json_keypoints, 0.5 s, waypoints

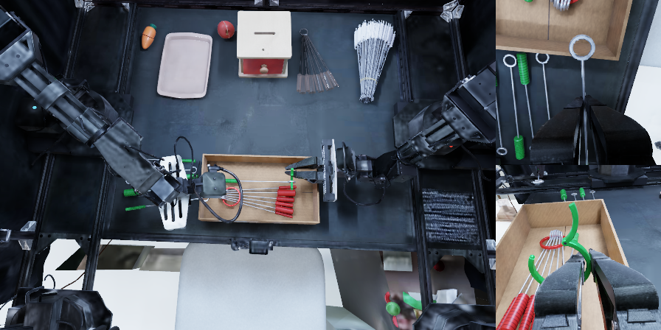R -136 -71 97, 0 100 -9, 100 -1 -2, 3. L -222 181 120, -2 -7 -100, -99 -16 3, 1. Camera -312 20 831, 25 2 -97, 4 -100 -1
{"right": {"points": [-136.1, -190.9, 107.4, -146.9, -71.3, 97.3, -124.3, -71.4, 97.0]}, "left": {"points": [-219.8, 188.9, 239.9, -232.1, 179.3, 120.5, -211.3, 182.7, 119.9]}}

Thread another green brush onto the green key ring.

{"right": {"points": [-136.2, -191.0, 107.3, -145.7, -71.4, 97.2, -125.7, -71.5, 96.9]}, "left": {"points": [-176.0, 58.2, 271.7, -192.6, 28.8, 156.1, -172.7, 27.0, 155.5]}}
